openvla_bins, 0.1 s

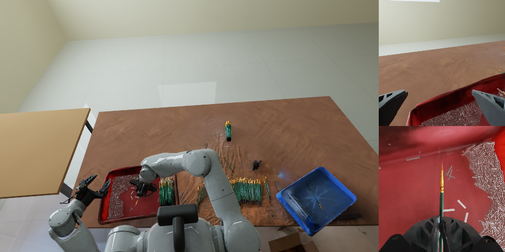R -277 384 1095, -35 72 60, -92 -38 -9, 4. L -458 277 1009, 29 -52 80, 96 21 -21, 79. Camera 1152, -3 -65 -76

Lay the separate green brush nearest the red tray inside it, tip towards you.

128 131 131 128 119 116 0 128 128 128 128 128 128 255
